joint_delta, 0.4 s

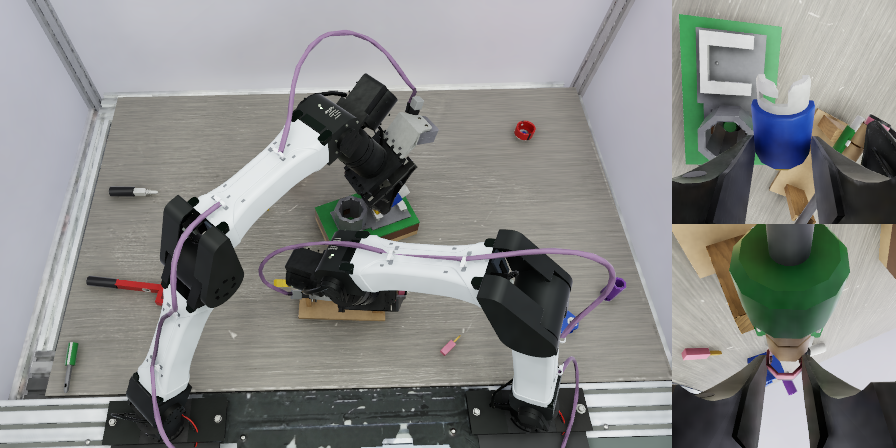R joints 65 108 77 -68 28 -16, 199 -92 89, 38 -31 -87, 91 -6 41, 26. L joints -44 126 127 -63 18 14, 334 -71 175, 12 -54 -84, -89 -42 15, 41. Camera -182 16 959, 51 -1 -86, -3 -100 -1

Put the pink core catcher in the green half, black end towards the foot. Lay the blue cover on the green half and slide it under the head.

R509526533490507513489 L500500500500500500489
